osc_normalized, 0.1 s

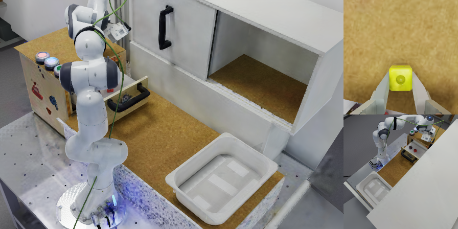R 471 -349 257, 25 6 -97, 22 -98 0, 34. Camera -920 620 1294, 49 -58 -65, -73 -68 5

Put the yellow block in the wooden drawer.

[-0.119, -0.038, 0.069, 0.000, -0.001, -0.100, 0.43]
